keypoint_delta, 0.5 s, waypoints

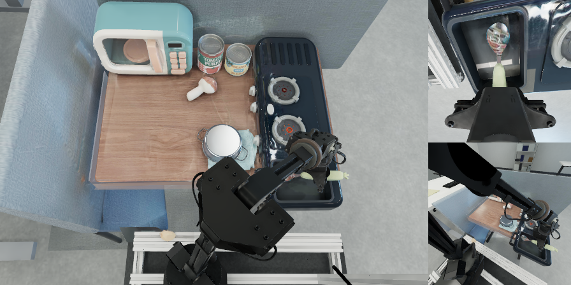R 265 650 200, 32 95 -5, 13 1 99, 21. Camera 732, 5 92 38, 100 -5 0

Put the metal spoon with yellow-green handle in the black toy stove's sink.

R501520499504499522499498481
